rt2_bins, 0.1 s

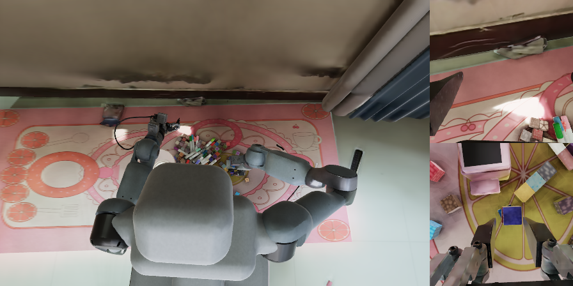R 307 -133 71, -2 26 -97, 99 10 1, 30. L 531 205 229, 79 -14 -60, -17 -99 0, 101. Camera -4 -48 1469, 31 2 -95, 6 -100 0

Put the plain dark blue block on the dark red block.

0 130 120 140 127 128 128 142 128 128 128 128 128 128 0
